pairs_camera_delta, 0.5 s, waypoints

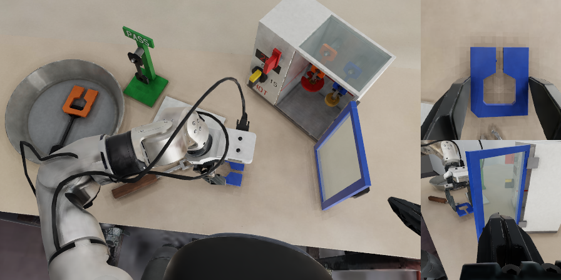R 272 93 522, -74 -59 33, 67 -69 27, 0. L 28 52 670, 43 42 80, -21 91 -36, 53. Camera 681, 0 -35 -94

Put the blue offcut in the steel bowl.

R: position x=+0 y=+0 z=+0 rotation rx=+0.0 ry=-0.1 rz=+0.0 | L: position x=-114 y=-41 z=-22 rotation rx=+0.5 ry=-11.6 rz=-32.4 grip=-41
